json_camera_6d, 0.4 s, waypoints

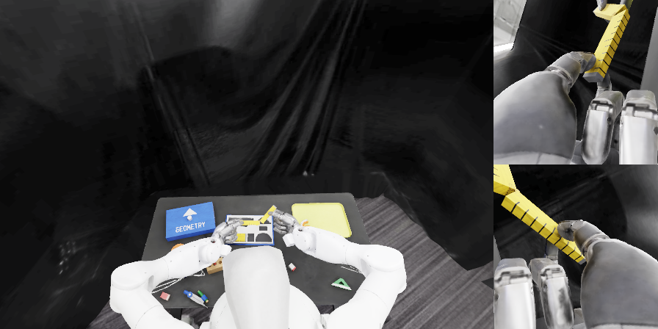R 108 229 1147, -93 -37 1, 4 -12 -99, 9, tips -40 -88 194, -39 -102 194, -22 -77 99, -3 -78 93, 16 -85 82. L -21 272 1136, 93 -36 8, -4 12 99, 8, tips -44 82 193, -45 99 191, -28 75 100, -8 77 94, 9 86 86. Camera 1231, -3 -66 -75
{"right": {"position": [0.108, 0.229, 1.147], "rotation": [-0.373, 0.919, -0.128, 0.037, -0.124, -0.992], "gripper": 0.009, "thumb": [-0.040, -0.088, 0.194], "index": [-0.039, -0.102, 0.194], "middle": [-0.022, -0.077, 0.099], "ring": [-0.003, -0.078, 0.093], "little": [0.016, -0.085, 0.082]}, "left": {"position": [-0.021, 0.272, 1.136], "rotation": [0.369, 0.924, -0.101, -0.038, 0.124, 0.992], "gripper": 0.008, "thumb": [-0.044, 0.082, 0.193], "index": [-0.045, 0.099, 0.191], "middle": [-0.028, 0.075, 0.100], "ring": [-0.008, 0.077, 0.094], "little": [0.009, 0.086, 0.086]}}

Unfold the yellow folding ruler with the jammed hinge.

{"right": {"position": [0.108, 0.227, 1.156], "rotation": [-0.521, 0.840, -0.152, 0.050, -0.148, -0.988], "gripper": 0.000, "thumb": [-0.040, -0.087, 0.194], "index": [-0.039, -0.102, 0.193], "middle": [-0.022, -0.077, 0.099], "ring": [-0.003, -0.078, 0.093], "little": [0.016, -0.085, 0.082]}, "left": {"position": [-0.023, 0.275, 1.142], "rotation": [0.506, 0.856, -0.103, -0.049, 0.148, 0.988], "gripper": 0.000, "thumb": [-0.044, 0.082, 0.193], "index": [-0.045, 0.099, 0.191], "middle": [-0.028, 0.075, 0.100], "ring": [-0.008, 0.077, 0.094], "little": [0.009, 0.086, 0.086]}}
